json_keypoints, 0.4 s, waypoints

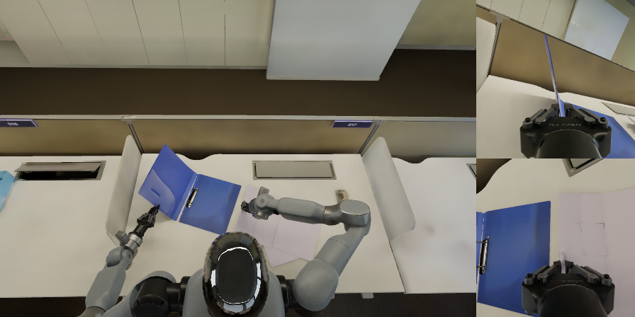R 473 -61 171, 33 26 -91, -28 -89 -36, 9. L 469 376 224, 91 -38 -13, -32 -88 35, 12. Camera -123 13 1502, 57 -3 -82, -2 -100 3
{"right": {"points": [433.0, -92.4, 279.8, 476.9, -48.6, 176.1, 468.8, -74.0, 165.9]}, "left": {"points": [359.5, 422.0, 238.7, 464.1, 362.0, 229.0, 474.3, 389.8, 218.0]}}

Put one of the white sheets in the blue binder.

{"right": {"points": [447.2, -44.7, 272.8, 492.6, 3.4, 172.1, 486.9, -13.7, 163.4]}, "left": {"points": [359.4, 422.0, 238.8, 464.0, 361.7, 229.1, 474.3, 390.1, 217.9]}}
